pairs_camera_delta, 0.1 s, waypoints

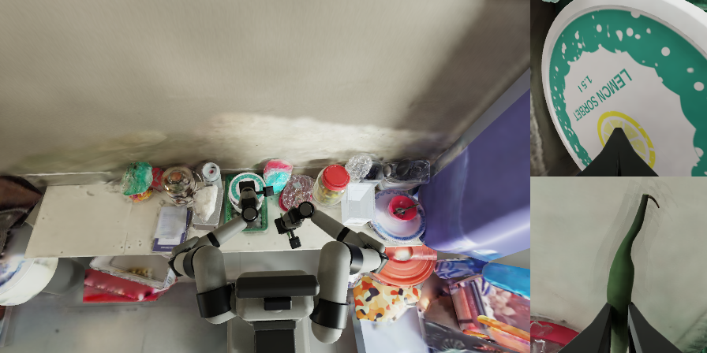R 96 228 1365, 0 33 94, -94 31 -11, 11. L -79 60 1361, -7 -13 99, 9 99 13, 0. Camera 1350, 1 -47 -89

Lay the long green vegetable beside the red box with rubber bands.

R: position x=-1 y=+3 z=+4 rotation rx=+0.7 ry=-1.2 rz=+0.2 grip=-1 | L: position x=-1 y=-1 z=+0 rotation rx=+0.8 ry=+0.0 rz=+0.3
